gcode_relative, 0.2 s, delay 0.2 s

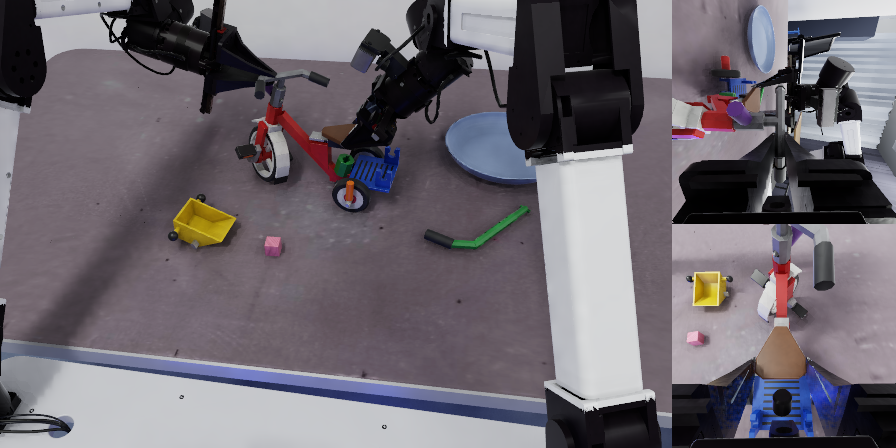R 444 -26 102, 5 69 -73, 99 -11 -4, 50. L 443 95 184, -4 -96 -27, 0 -27 96, 10. Camera -250 -122 550, 74 13 -66, 17 -99 -1

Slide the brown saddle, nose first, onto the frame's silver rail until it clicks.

T1 G91 G1 X-0.3 Y-0.7 Z-0.4 A-0.2 B-0.1 C0.4 S36.2
T2 G91 G1 X0.0 Y0.0 Z0.0 A0.0 B0.0 C0.0 S0.0
